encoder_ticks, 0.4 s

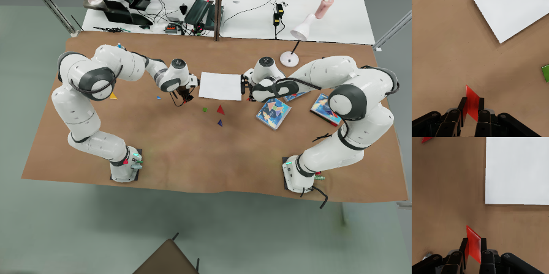R joints 14 15 20 -134 -11 147 -47, 425 -237 77, 0 0 -100, 100 1 0, 19. L joints -14 20 -26 -131 18 147 -18, 406 192 56, -1 0 -100, -57 -82 1, 19. Camera -209 18 1172, 31 2 -95, 6 -100 0
2210,2218,2273,527,1927,3717,1509,19,1894,2281,1748,554,2253,3722,1848,19

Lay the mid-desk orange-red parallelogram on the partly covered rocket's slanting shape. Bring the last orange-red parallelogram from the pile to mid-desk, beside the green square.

2110,2206,2221,517,1953,3722,1404,0,1806,2291,1717,559,2283,3718,1788,0
